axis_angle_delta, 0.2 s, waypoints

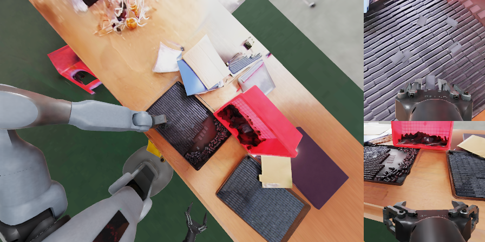R 299 -329 105, 78 22 -59, 26 -96 -1, 103. L 498 215 32, 31 -17 -93, -50 -87 -1, 37. Camera 516 109 829, 7 6 -100, 76 -65 1

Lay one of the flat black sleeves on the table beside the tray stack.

left position: -0.3 0.1 0.9; rotation: 0.39 0.86 0.34 1.0; gripper: 1.4
